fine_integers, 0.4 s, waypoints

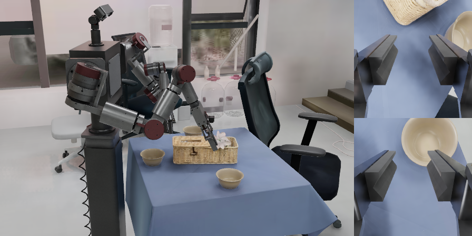R 514 -227 169, 44 0 -90, 0 -100 0, 33. L 274 74 106, 15 -55 -82, -44 -78 44, 35. Camera 517 -1773 857, -10 93 -34, 99 11 0
51398,-22726,16929,30594,-24,7047,3343,27442,7413,10638,25262,-5283,3720,3458

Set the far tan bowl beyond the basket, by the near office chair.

51420,-22734,16945,30594,-29,7054,3410,22741,-310,9942,24120,-6601,5790,3600
